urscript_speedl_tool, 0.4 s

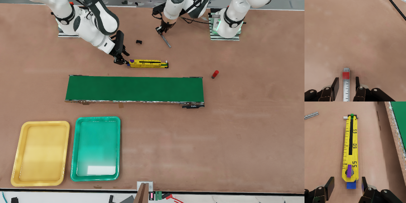R -141 966 595, 57 82 -2, -3 0 -100, 54. L 83 996 817, -14 97 22, 85 0 52, 34. Camera 1036, 1 95 32, 100 -1 0

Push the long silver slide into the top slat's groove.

speedl(in_tool([0.000, 0.000, 0.000, 0.00, 0.00, 0.00]), a=5) # right
rq_move(100) # right
speedl(in_tool([-0.002, 0.000, 0.017, -0.01, 0.01, 0.03]), a=5) # left
rq_move(155) # left
